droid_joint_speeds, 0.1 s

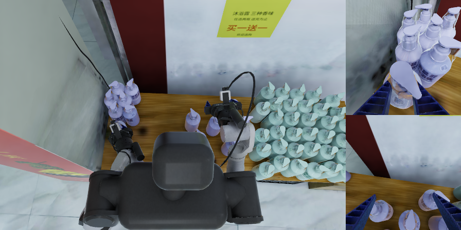R joints -11 -8 -7 -137 -15 88 -92, 438 -224 354, 79 12 -60, 15 -99 -1, 103. L joints 13 18 -25 -117 -44 58 22, 362 288 192, 78 37 -51, 42 -91 -1, 33. Camera -40 3 1474, 34 -1 -94, -1 -100 0

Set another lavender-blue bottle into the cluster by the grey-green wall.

[0.00, 0.00, 0.00, 0.00, 0.00, 0.00, 0.00, 0.00, -0.17, 0.07, 0.02, 0.15, 0.00, 0.19, -0.23, 1.00]
